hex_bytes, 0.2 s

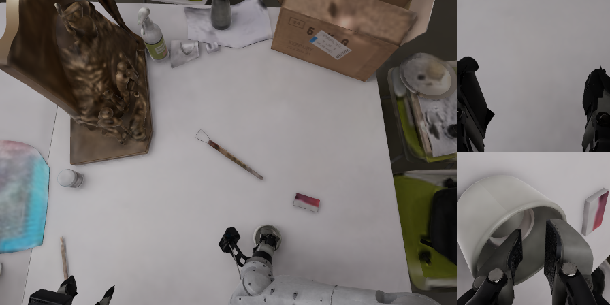R 121 885 -39, 27 82 51, 39 -58 72, 18. L -314 698 -143, 14 64 76, 98 0 -18, 80. Camera 940, 0 97 25, 100 0 0

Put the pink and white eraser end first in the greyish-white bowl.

7FA83C792800800800DA7800800800800800800553
